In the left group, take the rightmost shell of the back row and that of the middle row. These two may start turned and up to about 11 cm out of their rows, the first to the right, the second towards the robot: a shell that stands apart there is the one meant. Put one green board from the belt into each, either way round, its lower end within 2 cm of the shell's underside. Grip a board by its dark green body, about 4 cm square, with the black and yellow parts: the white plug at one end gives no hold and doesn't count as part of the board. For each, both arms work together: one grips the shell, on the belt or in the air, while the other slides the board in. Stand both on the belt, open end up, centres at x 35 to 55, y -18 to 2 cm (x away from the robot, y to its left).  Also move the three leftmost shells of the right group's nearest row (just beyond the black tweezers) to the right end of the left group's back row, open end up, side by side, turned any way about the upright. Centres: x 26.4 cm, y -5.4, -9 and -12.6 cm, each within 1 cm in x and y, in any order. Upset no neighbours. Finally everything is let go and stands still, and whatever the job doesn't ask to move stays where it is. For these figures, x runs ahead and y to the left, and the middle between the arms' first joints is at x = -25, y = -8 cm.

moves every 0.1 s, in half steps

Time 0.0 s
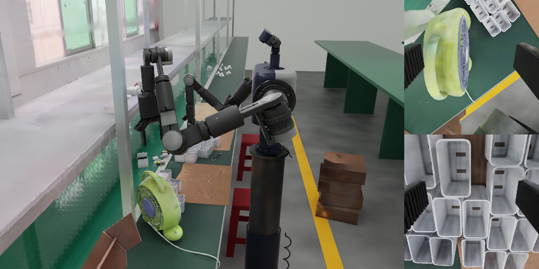C520 R487701789505600500514499599075e542667804 L455636588504600500578497562075e477618555

R498500498e498498500
R490498497505502503500e496494503 L501502504
R477498491509506507500e490490501 L501504504
R466498485513508508500e484484502
R457496480516508512500e480478503
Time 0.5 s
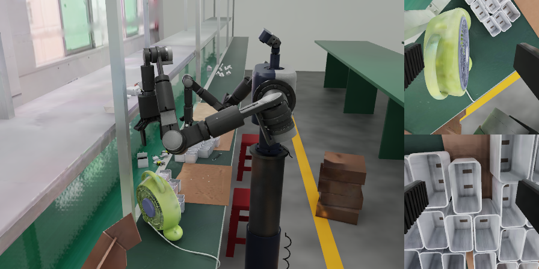C520 R482702786500600505519495598075e541665805 L455636588504600500578497562075e477618555

R450494475516510516500e480476505
R445494471517510520500e479472507
R443494468518510524500e477468509
R445494465518512526500e475464510
R445494465516510528500e473460510
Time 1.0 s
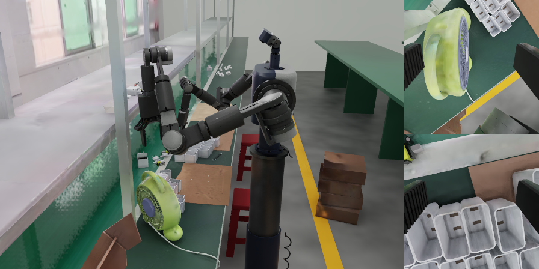C520 R466701777480595522535486593075e535657806 L455636588504600500578497562075e477618555

R448496463514508528500e475458512
R454498464512508529500e475456512
R459500467508506529500e478456513
R466502471506504527500e480456515
R472504476506504525500e480456513
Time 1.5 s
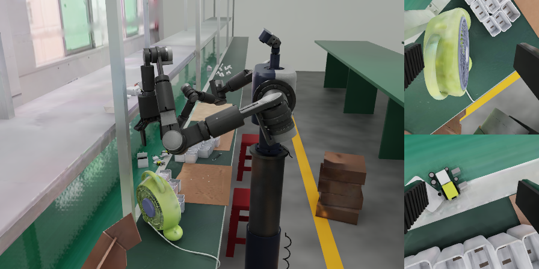C520 R455702767459586530545491589075e530648809 L455636588504600500578497562075e477618555

R477504481503504524500e482458513
R482506486501502520500e486462512
R489508492500500516500e490466512
R493508497502500512500e491470509
R494504501501500508500e493478507
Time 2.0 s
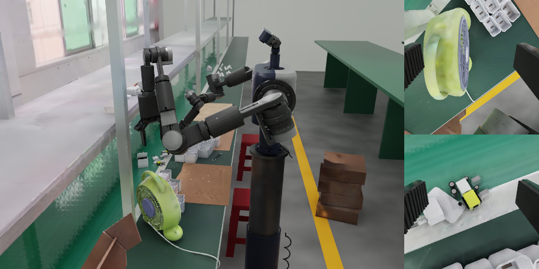C520 R451705762445578530548500588075e526639812 L455636588504600500578497562075e477618555

R496500503e497486505
R499500504e498494502
R499498506
R501498506
R501498506
R501498504
R499498504
R499498504
R501498506
R501498504
R501498504
R501500504
R501500506
R501498506
R499498504
R499498504
R501498504
R501498506
R501500506
hold
R495508505500512500500
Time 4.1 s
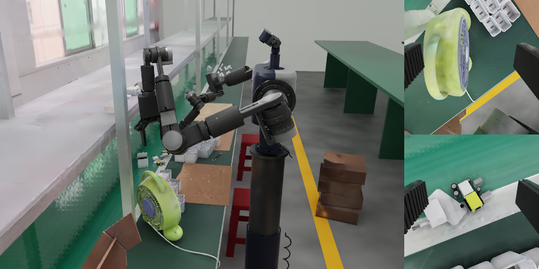C520 R450705763444577532550500587075e525638811 L455636588504600500578497562075e477618555

R491516507500524500500
R490520501500526500500
R490520501500524500500
R492522501500526500500
R492522503502526500500e479508452
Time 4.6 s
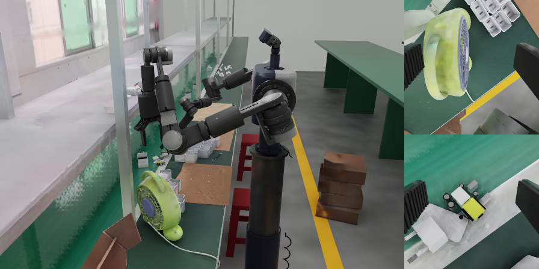C520 R448710765453576544569501572075e522642801 L455636588504600500578497562075e477618555

R494524501500520498500e484504462
R494522501500514498500
R496522503502508500500
R498524502
R501514504500500500472
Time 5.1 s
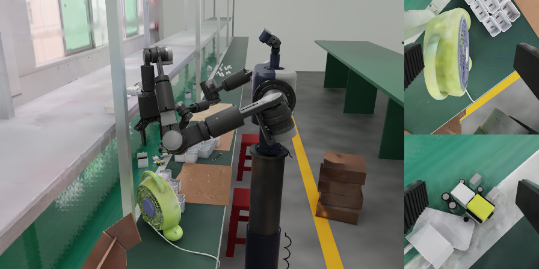C520 R446716765457576548575501566071e520644795 L455636588504600500578497562075e477618555

R501504504500500498472
R501500504500500498480
R500498502500500500488
R500500502500500500488
R501500504500502500488
R498498502500486500490
R496496501500468500490
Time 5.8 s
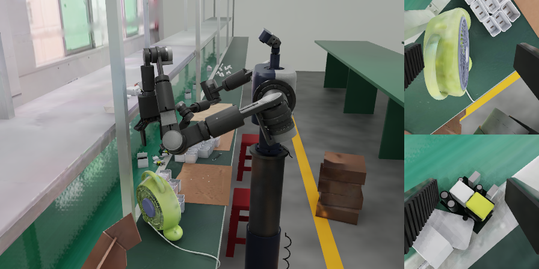C520 R445716763453577544569501572059e521644798 L455636588504600500578497562075e477618555

R499496508502464500490
R499498510502466500490
R497498510502466500490
R498498512502466500490
R498498512500466500490
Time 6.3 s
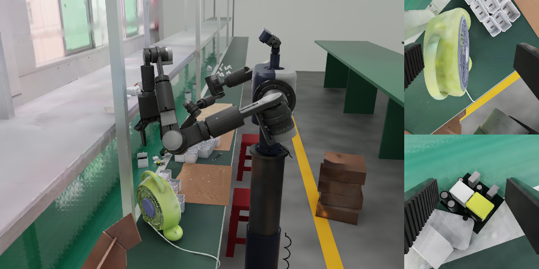C520 R445716762441577525541501591059e528639814 L455636588504600500578497562075e477618555

R497498510500466500490
R498498512502468502490
R498498512502468502490e526454555
R500500512502466500490e526450553
R498496514502466500490
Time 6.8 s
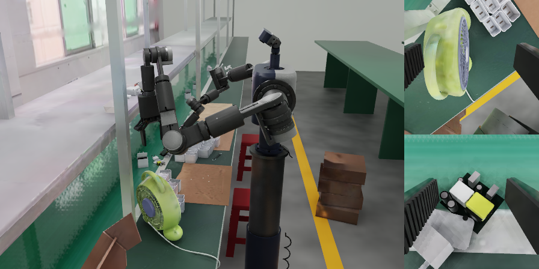C520 R444716761436576504508501600059e535630827 L455636588504600500578497562075e477618555

R498498514502468500490
R496498515502468500490
R496498513500466500490
R496498515500468500490
R496498515502468502490
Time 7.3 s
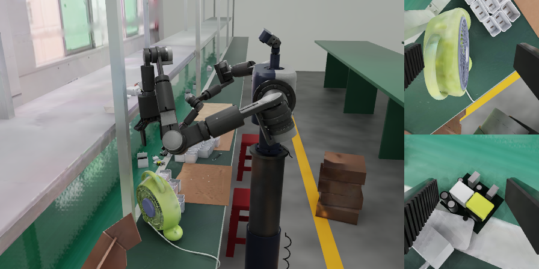C520 R444715760438576482473501596059e542621837 L455636588504600500578497562075e477618555

R496498513502466502490e511452519
R496500513500468500490e504450514
R492498515502468500490
R494498513502468500490
R493498511500468500490
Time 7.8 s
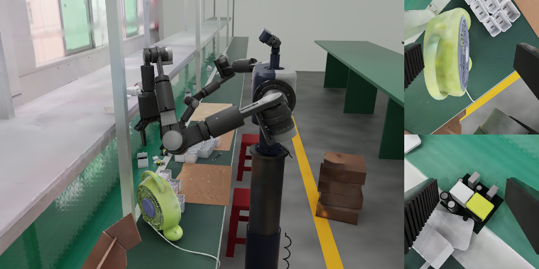C520 R444715761447576463442499582059e544613839 L455636588504600500578497562075e477618555

R495502509500468498490
R497504507498470498490
R499502504498470498490
R499502504498468498490
R496502503498466500490
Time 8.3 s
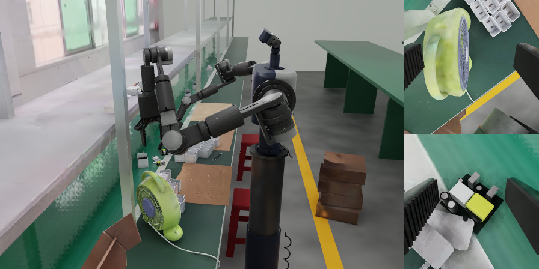C520 R444716762462577449419499559059e545621839 L455636588504600500578497562075e477618555

R496502499498468500490
R498502498500484498515
R498500498500496498515
R498498500500498500513
R498498502500500500505
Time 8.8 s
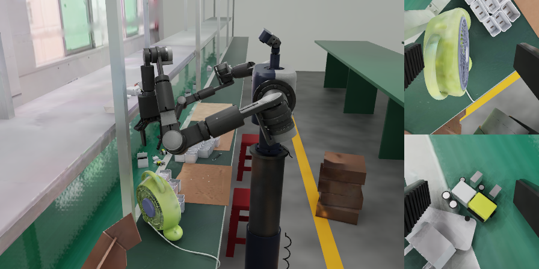C520 R443716762468577444413500549072e543624836 L455636588504600500578497562075e477618555

R507490505500518500500
R513480508500534500500
R524476513500534502500
R522476513502534502500
R522478513502536500500
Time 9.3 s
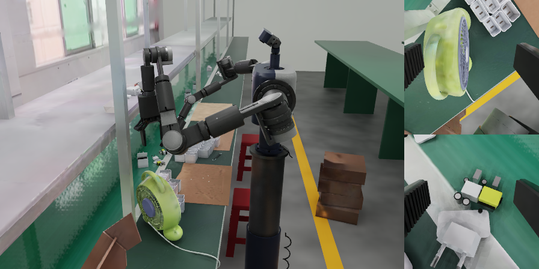C520 R447712763453576456433501574072e549615842 L455636588504600500578497562075e477618555

R520474511502534502500e510446515
R520472509502534502500e505452509
R518472510502534502500
R517472508503534504500
R517474506503534504500
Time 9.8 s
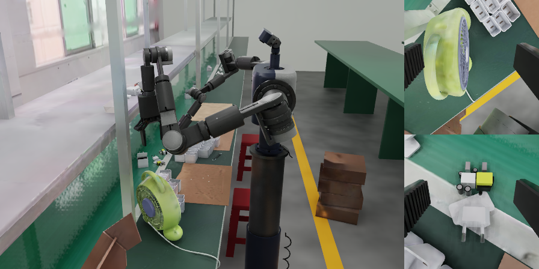C520 R451707766441577474460501592072e550606844 L455636588504600500578497562075e477618555

R510484501500518502500
R503494495
hold
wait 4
L499504506500498500500e501502504
L495518525500490498500e498508514
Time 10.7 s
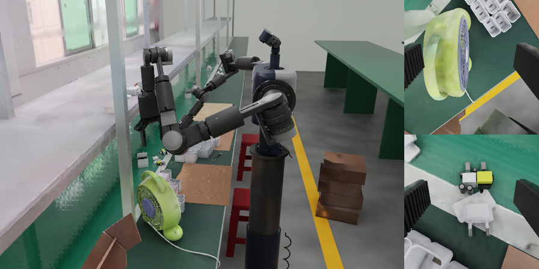C520 R453705766439576478467500594072e550607844 L455637589504600500577497564075e477619557

L489536552497480496500e498518531
L487556579497472496500e499526549
L486572601495466497500e501536561
L488588615493462497500e504542572
L492598628494458501500e510546581
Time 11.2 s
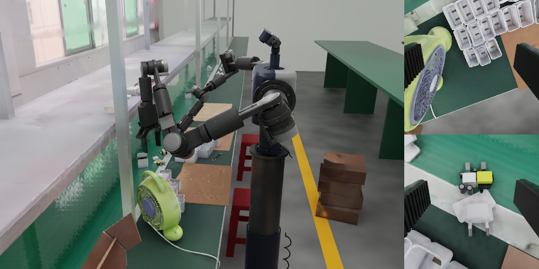C520 R453705766439576478467500594072e550607844 L450654613505600498551499586075e477627570

L497606638493456505500e515550589
L502610641493458507500e521548594
L508608644493460511500e528546595
L514602643496462515500e532542594
L518592639499466518500e537540590
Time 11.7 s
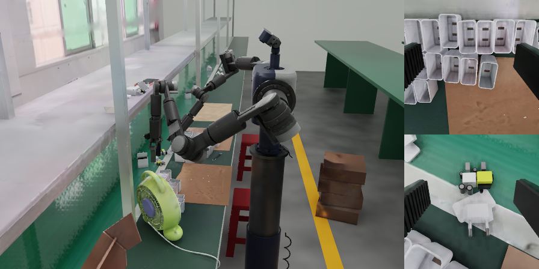C520 R453705766439576478467500594072e550607844 L449681649494600494511507599075e483638593

L521580630503470518500e538534583
L525564622505474518500e539528577
L523550608506478517500e538522567
L523536592506486515500e532516554
L520524568506490511500e524510539
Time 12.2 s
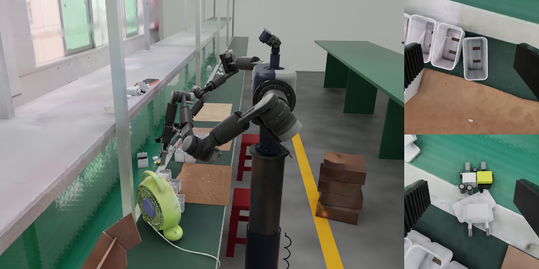C520 R453705766439576478467500594072e550607844 L452694675480598496489502599075e491644609

L512512541503494508500e516506524
L506506515e508502511
L503502504
hold
hold
hold
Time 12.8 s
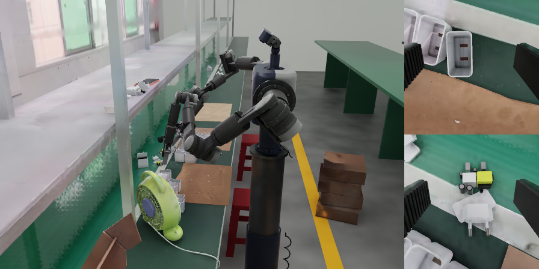C520 R453705766439576478467500594072e550607844 L454695680477597496487501599075e493645612

R496508501500500500492 L500512502500498500460
R492518501500500500492 L503522504500496500460
R492524499502500500493 L504528501500496498460
R492524499 L504530501500496498473
R493524497 L502530500500496500492
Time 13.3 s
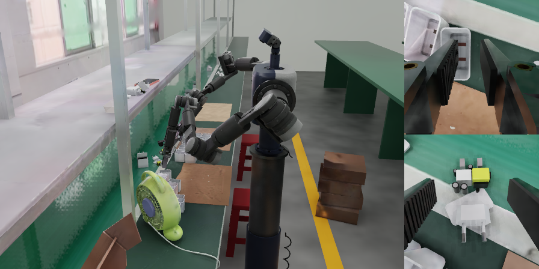C520 R451709767439576479468500595063e548609843 L454701681478597496483500599020e494647612

R494524499 L502530500
R494524499e487502492 L502530500
R496526499e487500492 L500528500
R496524499 L500528498
R498526498 L502530498
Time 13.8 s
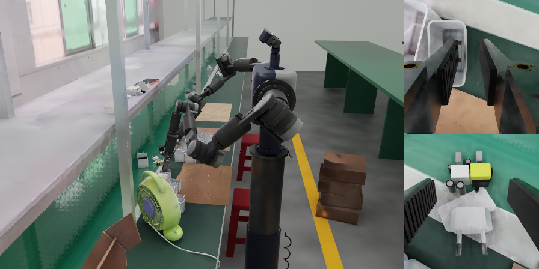C520 R449715767439576479468500595063e546611841 L454708682477597496483500599020e496650611

R502514500498500498489 L502518498500498500480e515516504
R506502499498500498489 L502506498500498500480e513512506
R503494504500500500467 L502502502500500498490
R504494501502500500477
R502496502500500500486
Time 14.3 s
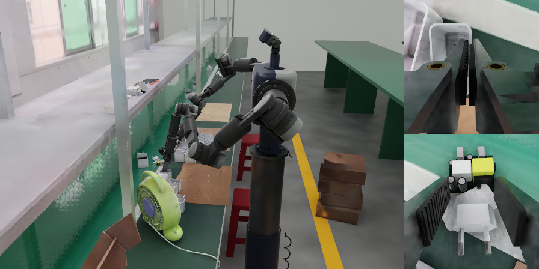C520 R450716766439577479467500595041e546611841 L454710681477597495482501598002e497651612

R500498500500500500488
R500488502500500500488 L502486502
R500476498500500500488 L503472504
R497438492497488507490 L499456504
R498408486493476511490 L496446503
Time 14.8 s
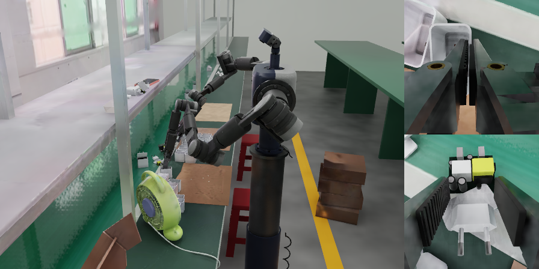C520 R450707764439575473461501592041e548606843 L454704680478597495482501598002e496649613

R496396484493474511490e529424518 L492440501
R494400473493476511490e520428511 L488440500
R492402461494476513490 L483440496
R495408452492474513490 L481440495
R494414444492474511490 L475440493
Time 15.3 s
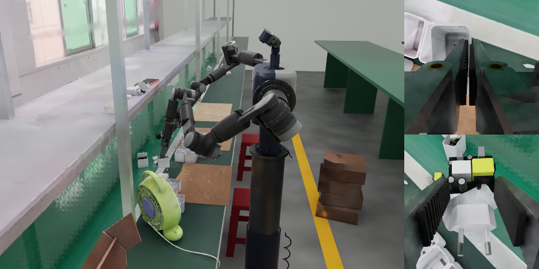C520 R450682753441566453438501578041e553594846 L451689680478597495482501598002e492640615

R496420440491476509490 L471440492
R496422432491474509490 L468440490e470444490
R496426430491474509490 L464438489e468440488
R498458458469516478490 L472460488
R498490488447554443490 L490486497
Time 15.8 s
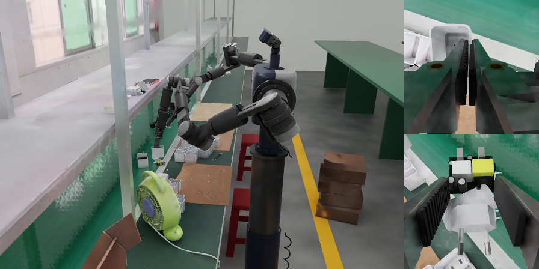C520 R449667740447559439438521575041e553596846 L445676678478597496482500598002e487629614

R502502500445560437490
R498500500445562437490
R502502500444562435490
R500500500444562435490 Le492492489
R500500500444562435490 Le492492489
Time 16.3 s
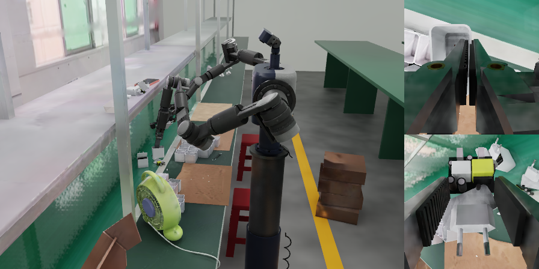C520 R449667740447558439518578560041e551590844 L445677679478598496483500599002e487629613

R500500500445560437490e495482495 L495498497
R502500500445560437490e495484495
R500500500444562435490
R500500498471534464490
R500500498497504494490
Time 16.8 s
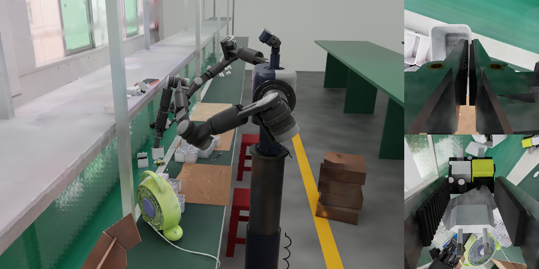C520 R449667740447559439570571507041e550585843 L445677678478597496483500599002e486628613

hold
hold
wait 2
L498504498500502500498e499506494
L490514497502510502498e498516486
L481528495504520501498e498530474
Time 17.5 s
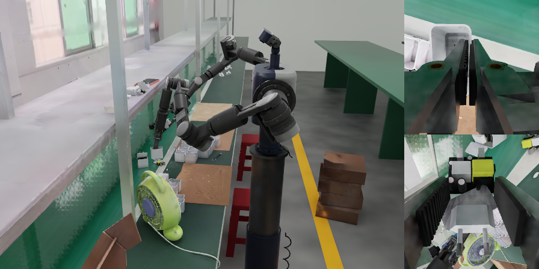C520 R449666740447559439570571507041e549584843 L443678678477597498488499599002e486630611

L474542488504528501498e499542464
L467552482504534501498e502550455
L465558479505538503498e505554451
L462560475503538506498e506556445
L463560469501538508498e510556444
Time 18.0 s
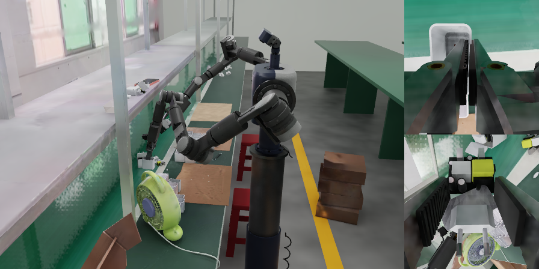C520 R449666740447559439570571507041e549584843 L434691674474596510524497597002e487642599

L467556466501538510498e512554444
L471550468499534510498e515550447
L475542469499526510498e514540456
L482530476499520508498e511530466
L492520483499512504498e507518479
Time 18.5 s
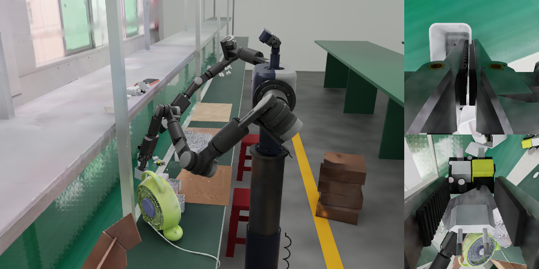C520 R449667740447559439570571507041e549584843 L427701668469594517549500587002e490652589

L497508492e503508492
hold
hold
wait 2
R497502496497502496490e495500497
R492508485495506491490e482500488
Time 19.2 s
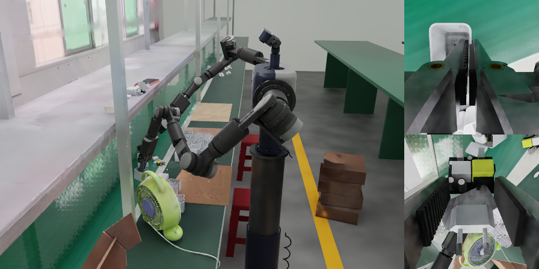C520 R449667739447559439572570505041e548584841 L427701667469594517550500587002e490653588

R485516468490510483490e462498475
R479522450485512478490e444498461
R475530435482516472490e432502449
R470536419481520466490e423504438
R473536407481520464490e419506427
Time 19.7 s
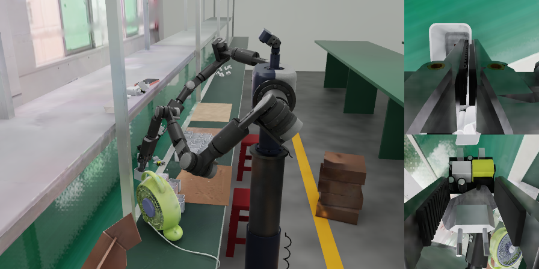C520 R442673724452562438586548482041e533585830 L427701667469594517550500587002e490653588

R475536396479520465490e420508420
R479536392479522463490e425510414
R484534389481522464490e431512411
R488528391483520468490e441512413
R494524400484516472490e450512420
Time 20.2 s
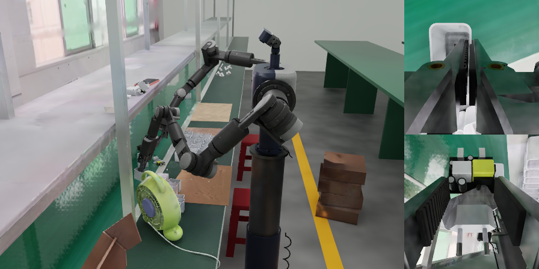C520 R436680700458564435589515457041e517587811 L427701667469593517550500587002e490653588

R498520413486514476490e462512433
R501516435491510481490e472510447
R500508460495504491490e485506468
R502504484e494502487
R501502496
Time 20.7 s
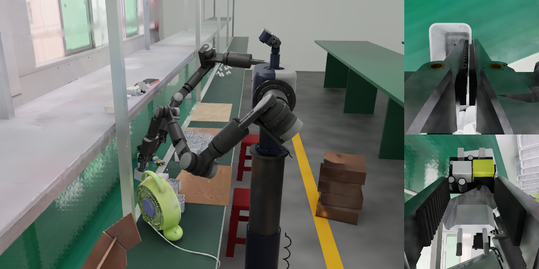C520 R436683687462564433587500450041e511589800 L427701667469593517550500587002e490653588

hold
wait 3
L496510503
L491520505
L493524505
L494524503
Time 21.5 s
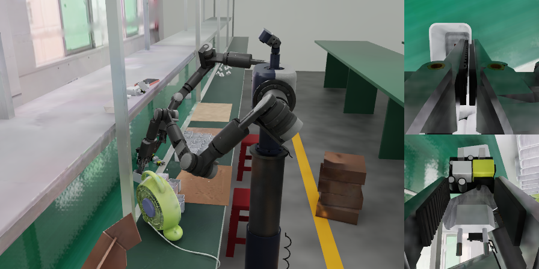C520 R436683687462564433587500450041e511589800 L425704668469593518549500587002e490654588

L496526503
Re503514508 L496526503
Re503514510 L498516502500500500515
L500504500500500500515
L500492500503500508514
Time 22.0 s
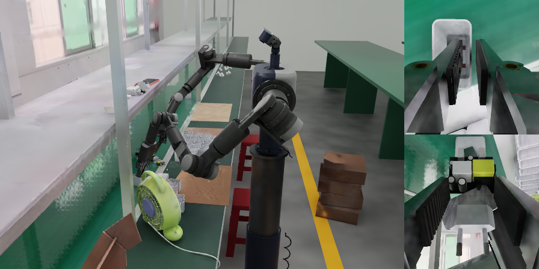C520 R436683686462564433587500450041e511590801 L424708669468593518550500587014e492656587

L500482500508500513500
L504484499510500515500
L503484495508500515500
L503484495508500515500
L502482498508500517500e532540483
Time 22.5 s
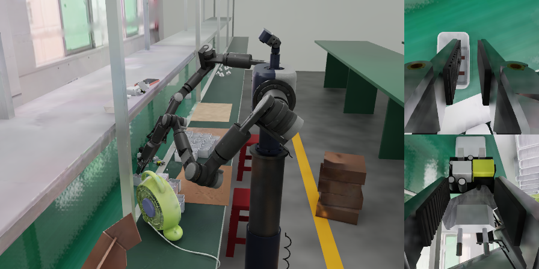C520 R436683686462564433587500450041e511591800 L424702669454585525550501587015e496663580

R495500491 L501492490511500519536e547554473
R489500481 L502504486515500520536
R488502475 L503510477513500522526
R486502476 L503512475513500522508
R486500476 L505522481506500511500e555544476
